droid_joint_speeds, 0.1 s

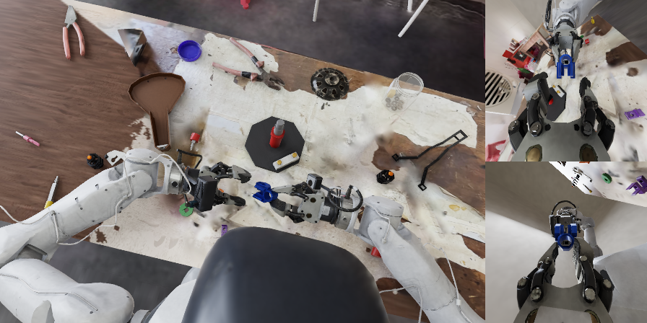R joints -52 -31 47 -120 112 39 17, 320 -15 174, 4 100 -7, -83 0 -55, 28. L joints 61 -25 -55 -122 70 -38 20, 323 59 174, 10 -98 -15, -84 0 -55, 56. Camera 159 27 868, 31 7 -95, 22 -98 0

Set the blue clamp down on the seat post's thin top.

[0.13, 0.05, -0.18, 0.01, 0.03, -0.10, 0.04, 1.00, 0.00, 0.00, 0.00, 0.00, 0.00, 0.00, 0.01, 0.54]
